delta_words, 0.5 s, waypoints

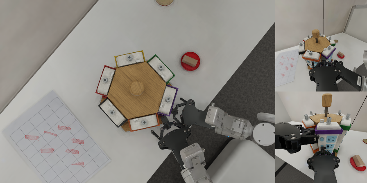R 94 852 24, -93 26 26, 26 0 96, 0. L 71 772 -4, -43 34 83, 89 0 46, 0. Camera 951, 0 100 9, 100 0 0

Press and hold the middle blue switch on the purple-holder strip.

R left 2 up 3 tipaway 0 L right 1 near 33 cw 5
